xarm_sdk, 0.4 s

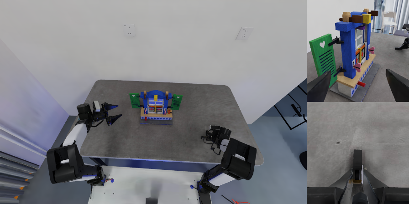R 327 -400 17, 63 2 -78, 2 -100 0, 11. L 344 231 243, 49 -86 -14, -87 -50 1, 75. Camera -105 -5 890, 64 3 -77, 5 -100 1
right.set_servo_cartesian([327.2, -400.2, 16.9, -179.7, -38.8, 1.1])
right.set_gripper_position(109)
left.set_servo_cartesian([343.9, 230.6, 243.0, 174.0, -82.0, -54.3])
left.set_gripper_position(723)

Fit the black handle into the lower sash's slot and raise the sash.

right.set_servo_cartesian([326.0, -400.0, 24.3, -179.6, -38.1, 0.5])
right.set_gripper_position(0)
left.set_servo_cartesian([339.1, 219.6, 239.7, 196.0, -81.9, -77.8])
left.set_gripper_position(340)
